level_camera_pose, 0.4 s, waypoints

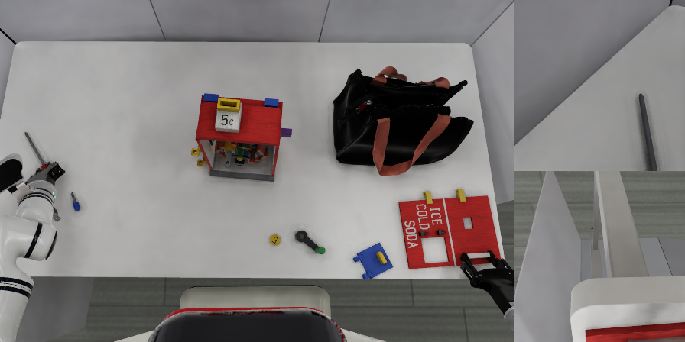R 476 840 22, -5 69 73, -100 0 -7, 50. L -494 849 225, -40 73 55, 82 1 58, 20. Camera 866, 0 97 25, 100 0 0
R619710256495569573400500493050 L376712306460573555582501558020

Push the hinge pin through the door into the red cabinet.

R619710256495569573400500493006 L377713306460573555581500558017
